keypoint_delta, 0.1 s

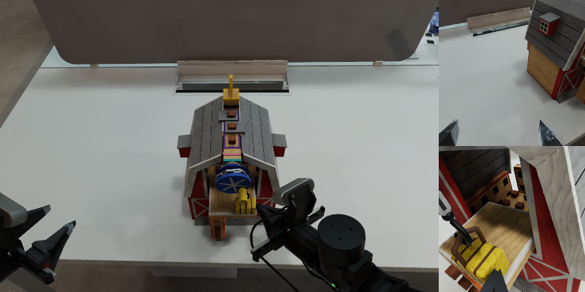R 60 554 304, -61 27 74, 79 24 57, 0. L -292 484 252, 47 30 83, 87 0 -49, 59. Camera 701, -3 77 64, 100 3 0

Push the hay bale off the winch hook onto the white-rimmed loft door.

R489501501500501500500501500 L500500500504500498496500502
